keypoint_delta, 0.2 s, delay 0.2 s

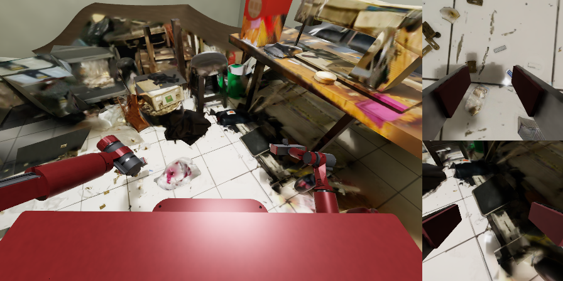R 429 731 528, 1 69 73, 100 0 -1, 92. L -523 948 482, -19 92 35, 87 -1 50, 52. Base. Camera 1052, 0 79 61, 100 -1 0

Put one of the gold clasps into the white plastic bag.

R500500500500501500500501500 L451543492488501498500500496 B500500500
